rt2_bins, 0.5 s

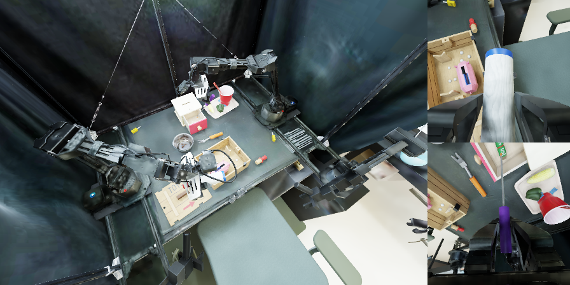R 131 -77 224, -10 -21 -97, 87 -49 2, 17. L -252 140 260, -15 -56 -82, -97 26 1, 39. Camera -434 216 837, 45 -26 -85, -50 -87 0

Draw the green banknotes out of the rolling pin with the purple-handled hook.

0 126 127 128 152 114 128 253 128 128 128 128 128 128 255
